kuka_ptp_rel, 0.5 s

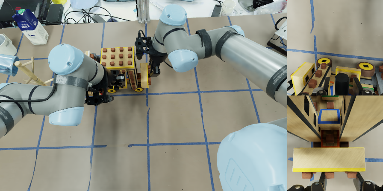R joints 103 -59 87 -122 -77 -77, 619 -25 103, 0 25 -97, 100 1 0, 46. L joints -98 -97 -117 -39 80 168, 520 115 162, 26 -22 -94, -1 97 -23, 40. Camera 177 -20 802, 42 4 -91, -2 -100 -5

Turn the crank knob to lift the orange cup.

R: GRIP(5.4)
L: PTP_REL {A1 0.00, A2 -0.06, A3 0.01, A4 0.07, A5 0.02, A6 0.00}
L: GRIP(0.1)
